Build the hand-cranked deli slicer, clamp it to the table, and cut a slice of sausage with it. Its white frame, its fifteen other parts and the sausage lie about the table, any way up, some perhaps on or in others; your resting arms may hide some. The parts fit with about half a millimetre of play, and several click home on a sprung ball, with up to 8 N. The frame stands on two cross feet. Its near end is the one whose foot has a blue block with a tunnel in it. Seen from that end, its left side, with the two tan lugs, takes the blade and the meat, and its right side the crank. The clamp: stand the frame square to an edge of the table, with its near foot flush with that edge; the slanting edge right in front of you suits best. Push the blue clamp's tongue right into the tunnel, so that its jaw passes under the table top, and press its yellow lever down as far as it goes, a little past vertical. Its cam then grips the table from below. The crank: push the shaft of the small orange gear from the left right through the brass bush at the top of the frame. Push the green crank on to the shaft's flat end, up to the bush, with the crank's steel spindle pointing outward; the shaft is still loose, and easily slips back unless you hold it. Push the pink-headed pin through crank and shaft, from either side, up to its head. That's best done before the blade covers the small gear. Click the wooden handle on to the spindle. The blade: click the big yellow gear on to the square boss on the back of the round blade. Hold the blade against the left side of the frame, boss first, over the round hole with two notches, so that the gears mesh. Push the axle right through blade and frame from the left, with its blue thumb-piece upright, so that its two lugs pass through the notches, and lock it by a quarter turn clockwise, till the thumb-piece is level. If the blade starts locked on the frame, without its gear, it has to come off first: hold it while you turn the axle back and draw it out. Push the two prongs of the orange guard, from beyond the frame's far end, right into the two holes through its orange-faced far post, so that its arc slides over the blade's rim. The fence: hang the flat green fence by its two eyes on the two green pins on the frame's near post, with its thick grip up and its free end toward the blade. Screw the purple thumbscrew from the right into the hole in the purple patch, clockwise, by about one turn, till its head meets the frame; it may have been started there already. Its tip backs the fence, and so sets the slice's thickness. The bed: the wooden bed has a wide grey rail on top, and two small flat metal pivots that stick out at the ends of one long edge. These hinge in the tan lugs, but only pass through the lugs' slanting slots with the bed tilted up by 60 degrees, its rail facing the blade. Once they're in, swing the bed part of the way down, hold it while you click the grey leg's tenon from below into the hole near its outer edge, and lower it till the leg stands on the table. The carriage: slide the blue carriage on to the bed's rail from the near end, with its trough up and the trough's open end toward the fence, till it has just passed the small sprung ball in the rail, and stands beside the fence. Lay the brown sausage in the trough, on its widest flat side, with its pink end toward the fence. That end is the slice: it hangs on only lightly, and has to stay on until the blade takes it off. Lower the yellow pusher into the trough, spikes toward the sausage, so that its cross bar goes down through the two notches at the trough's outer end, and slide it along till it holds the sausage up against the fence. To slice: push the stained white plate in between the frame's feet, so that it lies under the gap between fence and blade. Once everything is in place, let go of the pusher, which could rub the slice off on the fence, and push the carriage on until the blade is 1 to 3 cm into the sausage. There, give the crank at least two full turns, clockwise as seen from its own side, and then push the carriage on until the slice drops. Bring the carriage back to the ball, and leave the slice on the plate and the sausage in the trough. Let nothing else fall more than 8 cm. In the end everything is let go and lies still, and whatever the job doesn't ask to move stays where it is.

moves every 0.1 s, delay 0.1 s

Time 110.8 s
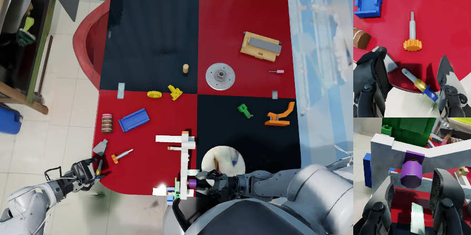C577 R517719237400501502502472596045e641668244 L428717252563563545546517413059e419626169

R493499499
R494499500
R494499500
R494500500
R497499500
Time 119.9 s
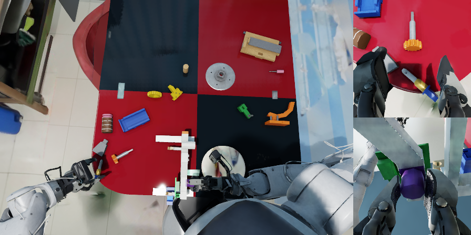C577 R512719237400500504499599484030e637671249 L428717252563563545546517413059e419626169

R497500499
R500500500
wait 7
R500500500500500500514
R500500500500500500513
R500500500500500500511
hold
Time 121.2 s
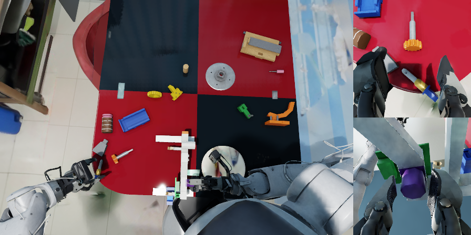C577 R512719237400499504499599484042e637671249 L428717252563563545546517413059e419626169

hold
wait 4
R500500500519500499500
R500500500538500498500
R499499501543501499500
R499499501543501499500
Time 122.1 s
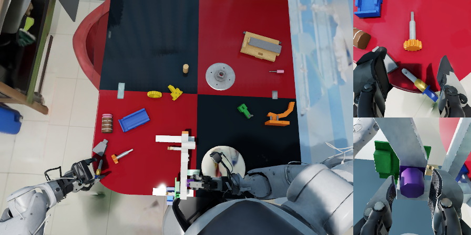C577 R512719237400499503500596529042e638671247 L428717252563563545546517413059e419626169

R500500501543501498500
R500500500543501498500
R500498500543500499500
R500498500543500499500
R500499500543500499500
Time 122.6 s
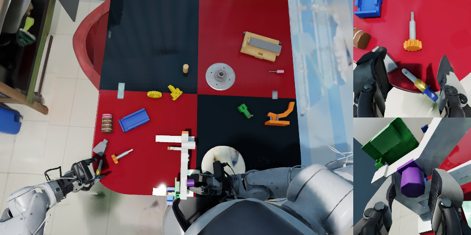C577 R512719237400500503503550587042e639671244 L428717252563563545546517413059e419626169

R500499499543500499500
R500499499544500498500
R500500499544500498500
R499499499524499499500
R499500500505499500500
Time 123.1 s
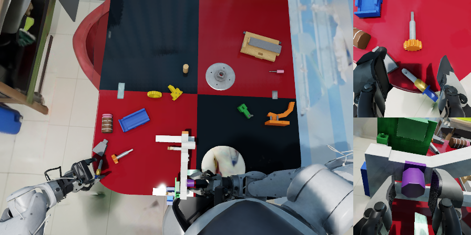C577 R512718237400500503503473596042e639671245 L428717252563563545546517413059e419626169

hold
hold
hold
R500500499500500500460
R500500499500500500460
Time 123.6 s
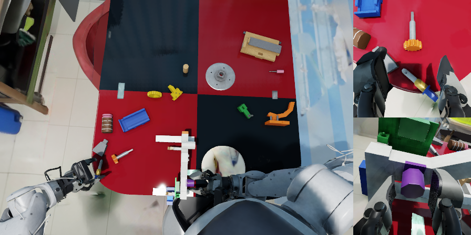C577 R512718237400500503503473596029e638671245 L428717252563563545546517413059e419626169

R500500500500500500472
R500500500500500500472
R500500500500500500472
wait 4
R500500500481500501490
R498500500461500501490
R496500500456500502490
R497500500457500502490
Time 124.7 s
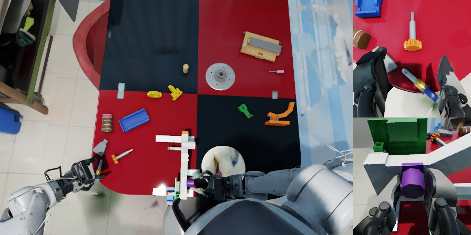C577 R512718237400500503503519598029e638671246 L428717252563563545546517413059e419626169

R499500499457500502490
R501500500456500502490
R502500499456500502490
R500500499457500502490
R498501499457500502490
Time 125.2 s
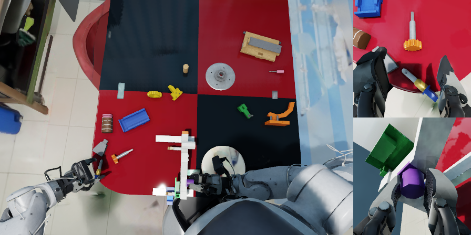C577 R512719237400499504501585552029e638671246 L428717252563563545546517413059e419626169

R496500499457499502490
R500500500500500500471
R500500500500500500470
R500500500488501501471
R500500500495500500490
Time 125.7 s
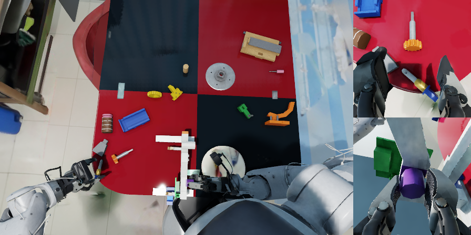C577 R512719237400499504500598521030e638672247 L428717252563563545546517413059e419626169

hold
hold
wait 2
R500500500500500500516
R500500500500500500516
R500500500500500500514
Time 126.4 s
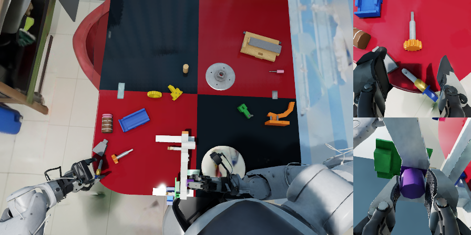C577 R512719237400499504500598521042e638671247 L428717252563563545546517413059e419626169

hold
hold
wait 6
R508500500
R514500500
R516501499
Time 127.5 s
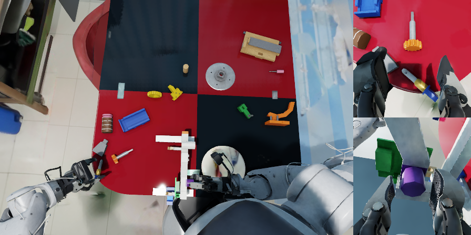C577 R514719237400499504500598521045e639670247 L428717252563563545546517413059e419626169

R513500499
R510500499
R508500499
R507500499
R507500500
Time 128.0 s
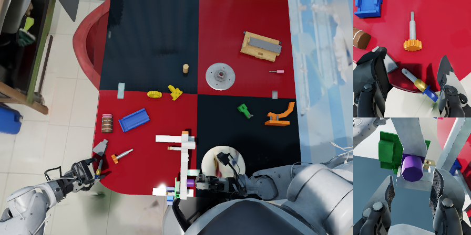C577 R519719237400499504500598521045e641667248 L428717252563563545546517413059e419626169

R507500500
R507500500
R505500500
R503500500
hold
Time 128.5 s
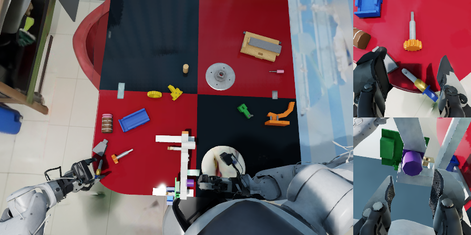C577 R521719237400499504500598521045e642665250 L428717252563563545546517413059e419626169

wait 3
R505500501508498499500
R510500502515495497500
R513501503517494496500
R513500503518494496500
R514501503518494496500
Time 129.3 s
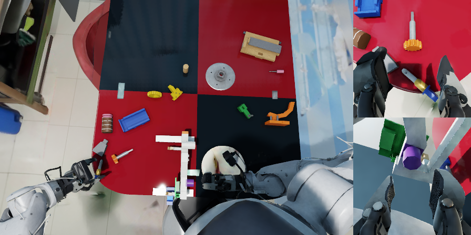C577 R526719237400504497502590544045e643660254 L428717252563563545546517413059e419626169

R515502503517493496500
R519504504517493496500
R522504506518494496500
R527507507518494496509
R531508508517494496509
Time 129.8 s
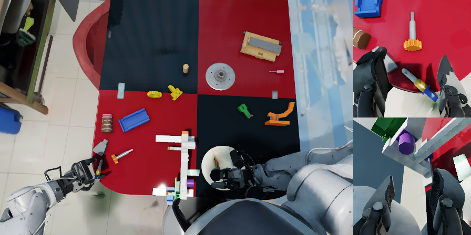C577 R535720240401512488500570571049e644650263 L428717252563563545546517413059e419626169

R533510508517494495505
R532510507517493494500
R530510506517493494500
R529509505518493495500
R528509503517494495500
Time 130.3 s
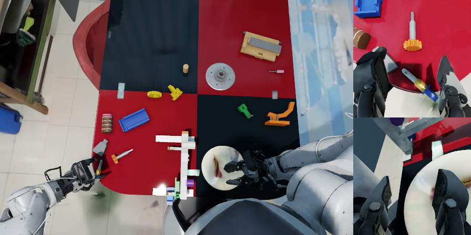C577 R550724244404524484496544590054e641638274 L428717252563563545546517413059e419626169

R527509502517494494500
R526508500516493493505
R524506500516493494505
R523508501516494495500
R523511502516494495500
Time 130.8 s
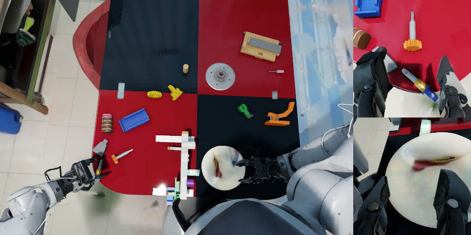C577 R562728246409537484489514598058e636632282 L428717252563563545546517413059e419626169

R521514504516494495500
R518515505514495496500
R514513504510496497500
R511511503508498498500
R508509503507498499500
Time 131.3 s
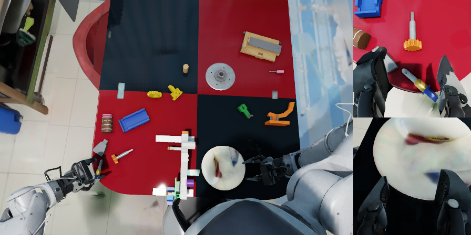C577 R570734248412545486481492598058e636631283 L428717252563563545546517413059e419626169

R507508503505499499500
R505507504505499499500
R504506503504499499500
R504505503504499499500
R504505503504499499500
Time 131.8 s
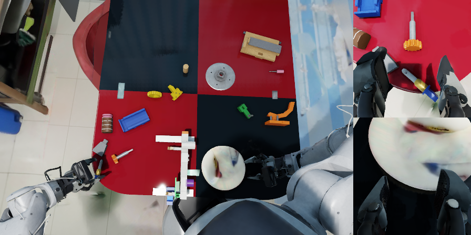C577 R572737250413548487478485596058e637632282 L428717252563563545546517413059e419626169

R504505502504499499500
R502504502
R501502501
hold
hold
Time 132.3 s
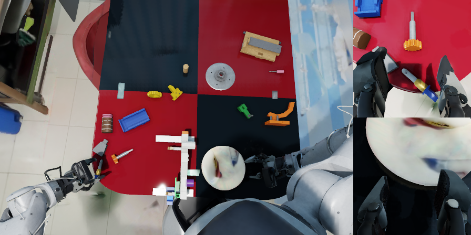C577 R573738250414549488476481595058e637632281 L428717252563563545546517413059e419626169

hold
R500503500
R499505500
R498505501
R496505503
R496505502
R496504502
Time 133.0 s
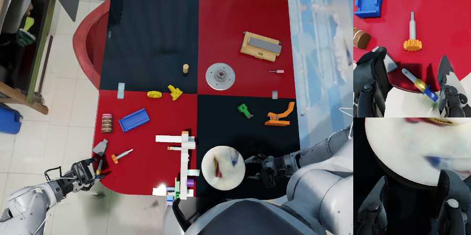C577 R572740250414549488476482595058e639634279 L428717252563563545546517413059e419626169

R495502502
R493501502
R493501501
R492500501
R492500502
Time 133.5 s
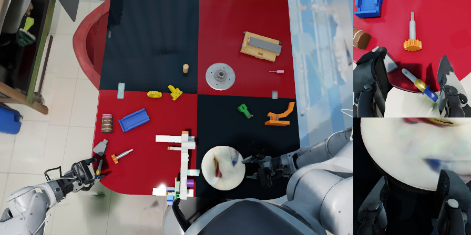C577 R570742250414550488476482595058e640635277 L428717252563563545546517413059e419626169

R492499502
R492499501
R492499500
R492500501
R492500501
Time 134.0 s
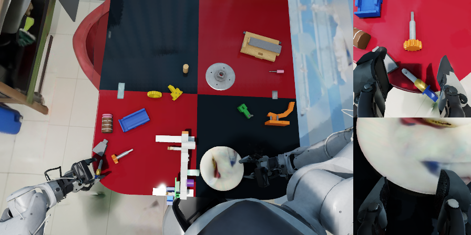C577 R567742250414549488476482595058e640636276 L428717252563563545546517413059e419626169

R492499502
R493499501
R495499501
R497499501
R498499501
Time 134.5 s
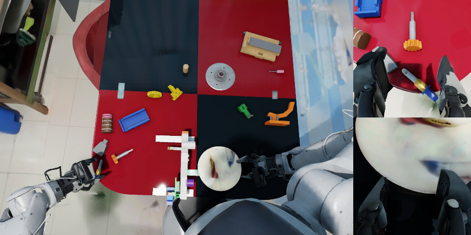C577 R565742250414549488476481595058e641636276 L428717252563563545546517413059e419626169

R498499501
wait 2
R493500501
R487500501
R482499502
R480498502
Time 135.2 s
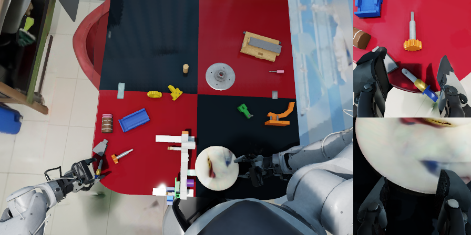C577 R561742251414550488476482595058e641638275 L428717252563563545546517413059e419626169

R477498502
R475499502
R474499503
R474498503
R474498503
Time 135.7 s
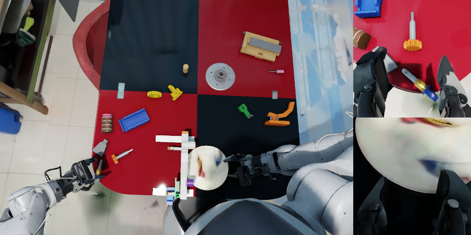C577 R551742251414550488476482595058e643642271 L428717252563563545546517413059e419626169

R474498503
R474498503
R473498503
R476498502
R480498501
